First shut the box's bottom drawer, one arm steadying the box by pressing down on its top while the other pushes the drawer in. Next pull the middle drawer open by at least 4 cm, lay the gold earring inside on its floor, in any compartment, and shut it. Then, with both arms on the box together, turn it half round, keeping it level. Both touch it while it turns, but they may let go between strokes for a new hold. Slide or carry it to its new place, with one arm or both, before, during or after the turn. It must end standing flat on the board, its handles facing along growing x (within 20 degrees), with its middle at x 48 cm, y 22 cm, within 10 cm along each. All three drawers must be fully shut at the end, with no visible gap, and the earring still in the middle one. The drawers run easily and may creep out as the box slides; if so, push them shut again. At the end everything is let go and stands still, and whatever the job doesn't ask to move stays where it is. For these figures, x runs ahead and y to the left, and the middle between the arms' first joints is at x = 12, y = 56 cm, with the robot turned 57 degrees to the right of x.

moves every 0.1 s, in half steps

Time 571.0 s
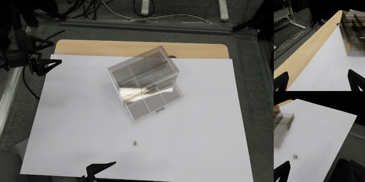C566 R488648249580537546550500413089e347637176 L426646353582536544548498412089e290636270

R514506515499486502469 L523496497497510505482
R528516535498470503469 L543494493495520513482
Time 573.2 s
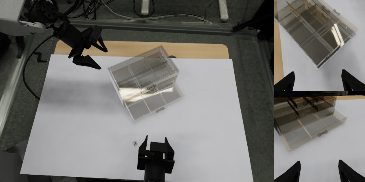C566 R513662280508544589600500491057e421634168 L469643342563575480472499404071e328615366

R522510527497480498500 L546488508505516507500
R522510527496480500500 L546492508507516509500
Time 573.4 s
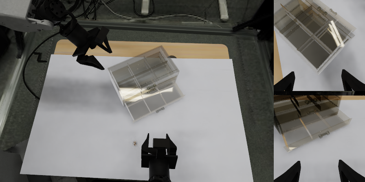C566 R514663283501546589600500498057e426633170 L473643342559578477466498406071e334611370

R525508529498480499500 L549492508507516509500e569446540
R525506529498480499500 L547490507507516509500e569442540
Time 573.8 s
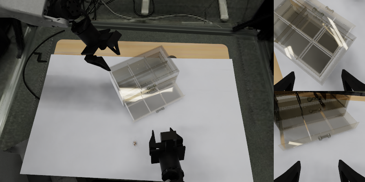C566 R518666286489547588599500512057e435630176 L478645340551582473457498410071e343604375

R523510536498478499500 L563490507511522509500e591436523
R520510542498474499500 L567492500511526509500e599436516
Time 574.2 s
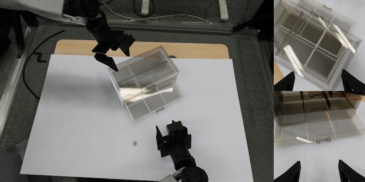C566 R522670293472549583595500532057e447624190 L486647340540587470444498417071e358594378

R521506543498476499500 L575490498513528510500e610434495
R519508543498476499500 L575490495513528510500e609436488
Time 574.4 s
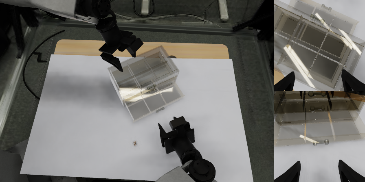C566 R523671296465549580592500540057e452621198 L491647340534589470437498422071e366589378

R511502532499486497500 L555486497510518506500e576456489
R508496518 L536484498507508500500e542476492
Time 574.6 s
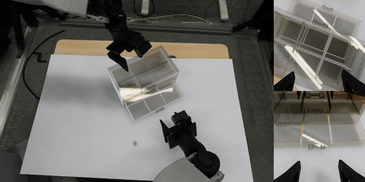C566 R524671300462550578590499544057e454619203 L496646340531591471433499426071e373585377

R497500505 L517488498
R498506496
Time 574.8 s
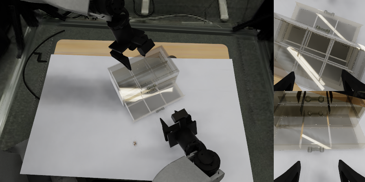C566 R524670300462549578590499544057e455618203 L497644340532590472432501426071e374584377

R497506498 L498506499
R498506499
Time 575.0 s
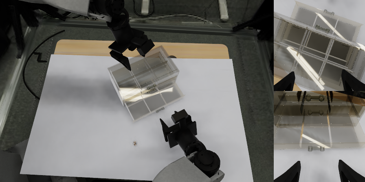C566 R524670300462549578590499544057e454618203 L497645340532591472432501426071e374584377

R497504501
hold
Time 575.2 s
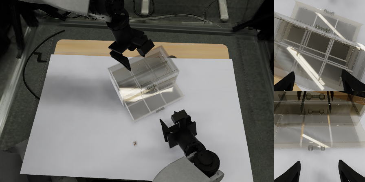C566 R524671300462550578590499544057e454618203 L497645340532591472432501426071e374584377

hold
hold
R493506508 L500516496490500489500
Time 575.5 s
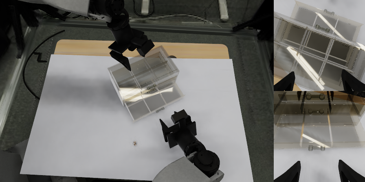C566 R524671300462550578590499544057e454618203 L498645339533590471432501426071e373585377

R489512515 L500530493480500479500
R485516517 L487550495474498478500
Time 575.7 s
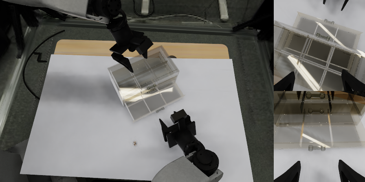C566 R524671300462550578590499544057e454619204 L499645338540585465432502427071e371588376

R481518521 L482560499474498478500
R481518521 L481548496483500485500
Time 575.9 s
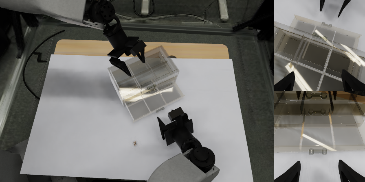C566 R522673303462550578590499544057e453619205 L497653337547577456432500427071e365594376

R482520519 L484534500493498496500
R481518521 L489516503
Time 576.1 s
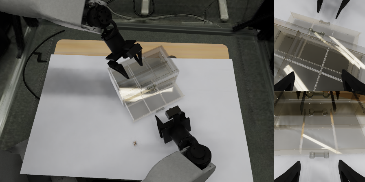C566 R521675304462550578590499544057e453620206 L495655337548575455432500427071e363596375

R480518526 L489516503
R476512537 L488518500
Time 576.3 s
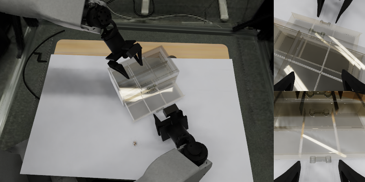C566 R519677307462550578590499544057e452620207 L495656337549574455432501426071e362597375

R473506547 L486520501
R471502553 L487518499
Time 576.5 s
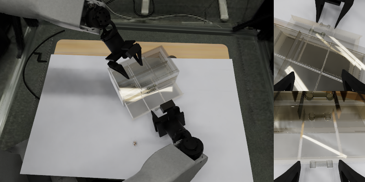C566 R516678311462550578590500544057e451621210 L495656337551574455433502426071e362597375

R470500554 L487518499
R470496554 L488518500
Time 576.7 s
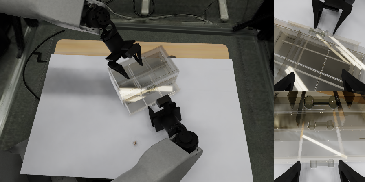C566 R514678316462550578590500544057e450622212 L495656337551574455433502426071e362597375

R471496553 L488518500
R480496542 L488516500
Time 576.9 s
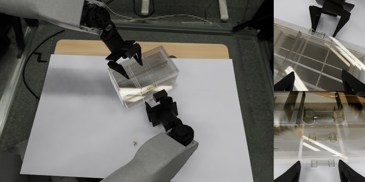C566 R511678320462550578590500544057e449622214 L495656337551574455433502426071e362597375

R486496531 L488516500
R490494524 L489514498
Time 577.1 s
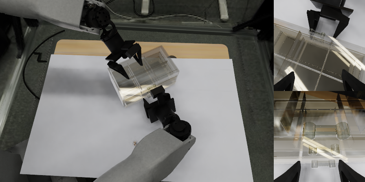C566 R509678323461550578590500545057e448622216 L495656337551574455433501426071e361597375

R492496521 L489514498
R496496514 L489514498
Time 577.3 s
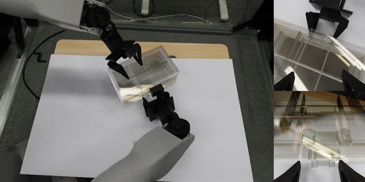C566 R509678324462550578590500544057e448622216 L495656337551574455433501426071e361597375

R499496509 L488514500
R504490498 L489514498
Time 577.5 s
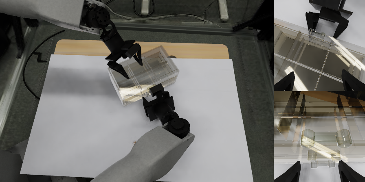C566 R509678324462550577590500544057e448622216 L495656337551574455433501426071e361597375

R508482491 L489514498
R508470491 L493510500
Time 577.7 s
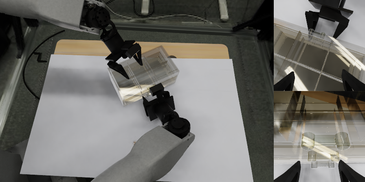C566 R509677324462551577590500544057e448622216 L495656337551574455433501426071e361597375

R505460496 L496504500
R501466503 L497500501
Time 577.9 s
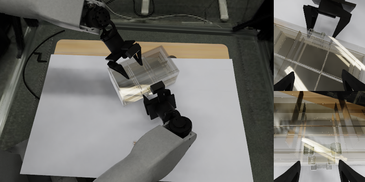C566 R509673324462550578590499544057e448622214 L495656337551574455433501426071e361597375

R497476505 L499498502
R495488504
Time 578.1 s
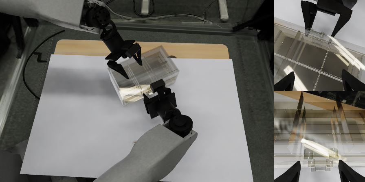C566 R509671325462551578590499544057e449622214 L495655337550574455433500426071e362597375

R497496501
hold
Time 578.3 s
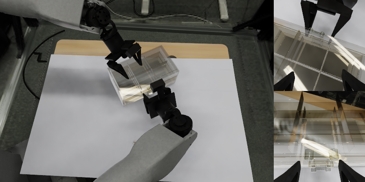C566 R509670325462551577590500544057e449622214 L495655337550574455433500426071e362597375

hold
hold
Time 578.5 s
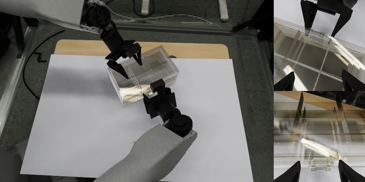C566 R509670325462551577590500544057e449622214 L495655337549574455433500426071e362597375

hold
hold
R502496501502498501465
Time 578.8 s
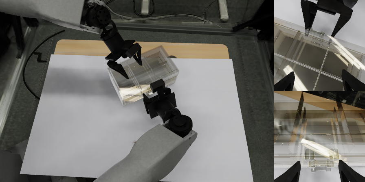C566 R509670325462550578590499544051e449622214 L495655337549575455433500426071e362597375

R502496504500498500465
R501496503499498502479
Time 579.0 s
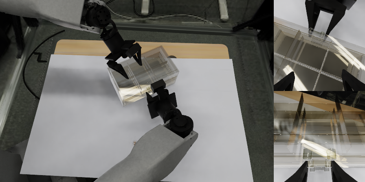C566 R510670325462550578590499544035e449622214 L495655337549575455432499426071e362596375

R502496501499498502488
R508496486500500500488
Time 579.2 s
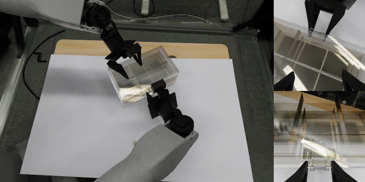C566 R510670325462550578589499545035e449622214 L495655337549575455432500426071e362597375

R514496471500500500488
R521498457
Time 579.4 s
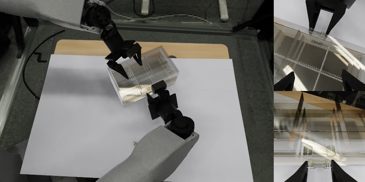C566 R510670324462550578590499545035e449622213 L495655337549575455432499426071e362597375

R528500444
R529498443
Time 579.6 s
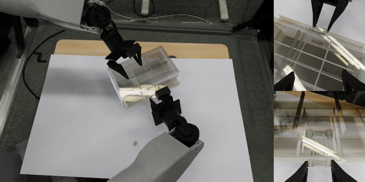C566 R514670317462550578589499545035e450622210 L495655337549575455432500426071e362597375

R528498444
R524500451
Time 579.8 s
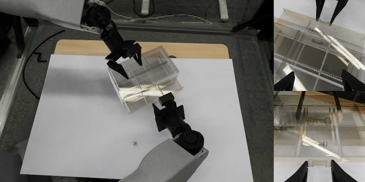C566 R516670312462550578589499545035e451621207 L495655337549575455432500426071e362597375

R521500457
R511500477
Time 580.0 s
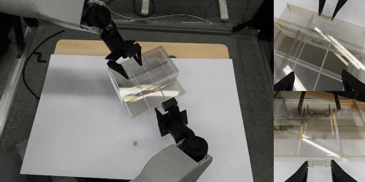C566 R518670309462550578589499545035e451621205 L495655337549575455432500426071e362597375

R505498491
hold
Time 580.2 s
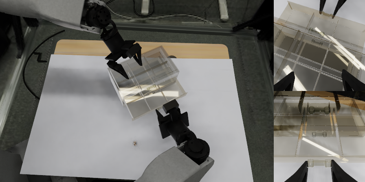C566 R518670307462550578589499545035e452621205 L495655337549575455432500426071e362597375

hold
hold
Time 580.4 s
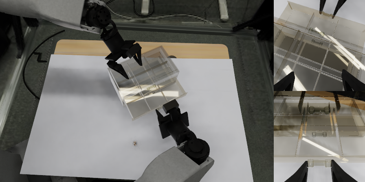C566 R518670307462550578589499545035e452621205 L495655337549575455432500426071e362596375

R501500498499500502518 L505480503
R500500500499500502518 L510458503
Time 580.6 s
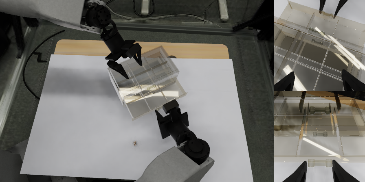C566 R518670307461550577589500545044e452621205 L495655337548575455433499426071e362596375

R509496484500500500513 L476450509490502508500
R519496467 L442446512478504515500
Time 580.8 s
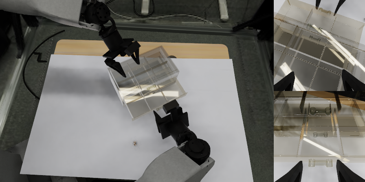C566 R518669307460550577589500546051e452621204 L490653338544576452433493427071e360595377

R508498447490486494500 L416456520474502520500
R499500430478474487500 L409464528475500523500
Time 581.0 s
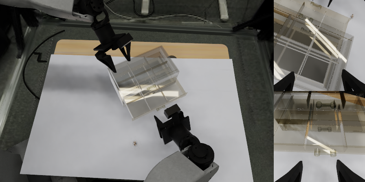C566 R518670300456554572586501551051e453619202 L482651341537576446434481428071e355592380

R488498437473466479500 L409480521476502525500
R477492456476464477500 L415494515479504525500
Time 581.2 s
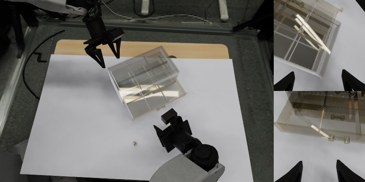C566 R517670294453564560579501561051e456617198 L472651344530575440436469430071e350590383

R470494464477462475500 L454528508487502514500
R465500465477460475500e525474461 L489558496494502503500
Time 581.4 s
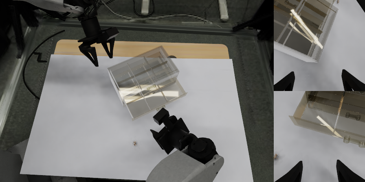C566 R512670291450573548569500572051e457616195 L467655346526574438438464430071e347591383

R465500461477460472500e527470453 L507574483
R476494454479462469500 L511574477495504497500e520546465
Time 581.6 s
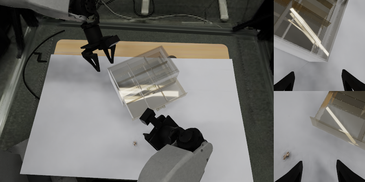C566 R507671288451581533557501582051e459613191 L467665346525575438438463430071e349594381

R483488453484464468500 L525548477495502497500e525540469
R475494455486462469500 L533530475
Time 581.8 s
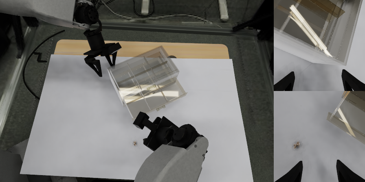C566 R506669283458588523546499589051e461611187 L467673345525575438439463430071e351598378

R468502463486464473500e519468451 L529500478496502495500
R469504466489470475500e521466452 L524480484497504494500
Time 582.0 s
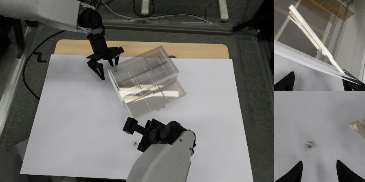C566 R500671279463592512534501594051e462609182 L469675343524574438439462431071e353600376

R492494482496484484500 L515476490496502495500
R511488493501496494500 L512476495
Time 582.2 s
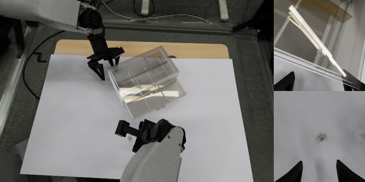C566 R499671278466594510529501596051e463608180 L470674343525574438438462431071e353600376

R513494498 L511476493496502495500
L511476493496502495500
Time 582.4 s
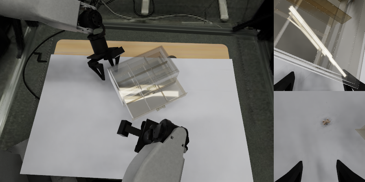C566 R500669278467594510529500596051e463607180 L470674343525574437438463431071e353600376

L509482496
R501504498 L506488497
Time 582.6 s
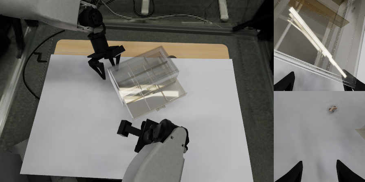C566 R500669278467594510529500596051e463607180 L471672343525573437438463431071e353599376

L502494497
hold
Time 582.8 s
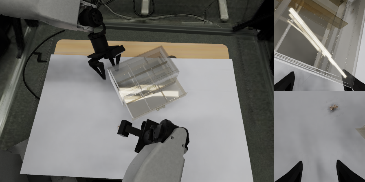C566 R501669278467594511529500596051e463607180 L471672342525573437437463432071e353599376

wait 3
R479500508496492486500
R458500517494482475500
